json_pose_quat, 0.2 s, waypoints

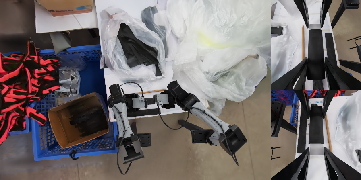R 237 73 848, -4 63 -77, 100 3 -3, 39. L 235 182 846, 0 -65 -76, -100 -1 1, 44. Camera 258 215 2019, 4 -1 -100, -6 -100 1
{"right": {"position": [0.237, 0.073, 0.848], "rotation": [0.250, -0.658, -0.674, -0.223], "gripper": 0.039}, "left": {"position": [0.235, 0.182, 0.846], "rotation": [0.244, 0.667, -0.661, 0.243], "gripper": 0.044}}

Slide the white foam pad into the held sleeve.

{"right": {"position": [0.238, 0.074, 0.849], "rotation": [0.253, -0.657, -0.673, -0.226], "gripper": 0.047}, "left": {"gripper": 0.032}}
